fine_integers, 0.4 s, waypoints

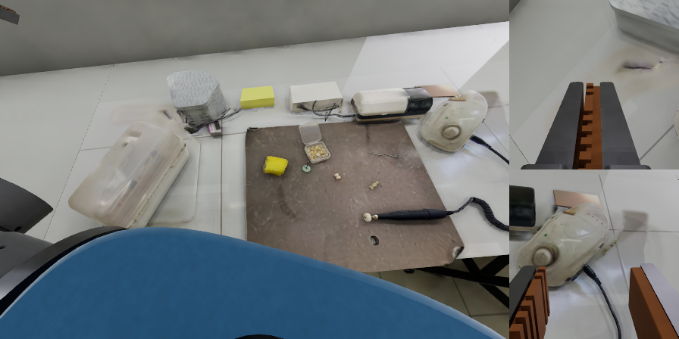R 362 -485 361, 83 2 -56, 19 -95 24, 25. L 372 481 365, 65 0 -76, -40 -85 -33, 0. Base. Head 15 66. Camera 147 17 486, 39 15 -91, 24 -97 -6
36246,-48464,36086,26319,4296,14102,2482,37158,48057,36460,-26857,7557,-9840,0,0,0,0,2537,11500

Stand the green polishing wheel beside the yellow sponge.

38382,-45907,35126,26250,6875,12799,2286,37168,48047,36432,-26860,7561,-9826,0,-8,-1,-11,2537,11497
